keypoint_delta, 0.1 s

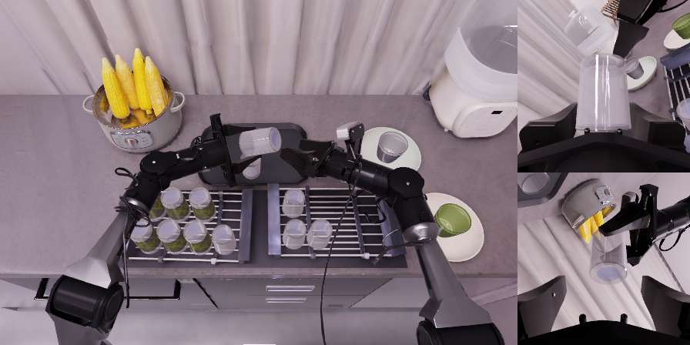R 73 565 396, -83 18 53, -53 -55 -65, 83. L -22 596 436, 87 20 45, 21 67 -71, 58. Camera 859, -1 86 51, 100 1 0

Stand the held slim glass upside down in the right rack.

R499500500498503500496497492 L501503501497490506505510486
